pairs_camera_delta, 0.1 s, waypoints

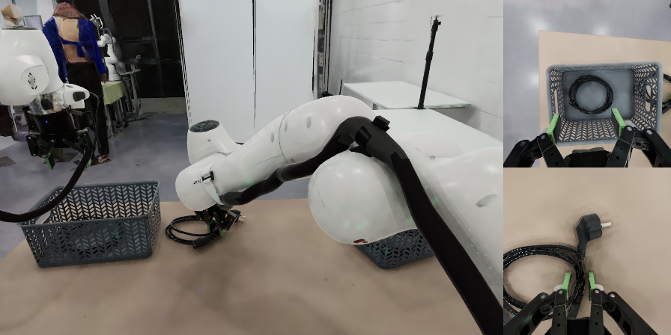R -97 178 949, 2 80 61, 90 25 -36, 26. L -469 -3 875, -1 82 58, 99 -8 14, 80. Camera 535, -3 -93 -37

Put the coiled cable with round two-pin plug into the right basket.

R: position x=-1 y=+0 z=+1 rotation rx=+0.4 ry=-0.1 rz=-0.1 grip=-26 | L: position x=+0 y=-1 z=+0 rotation rx=+0.1 ry=+0.5 rz=-0.2 grip=+1
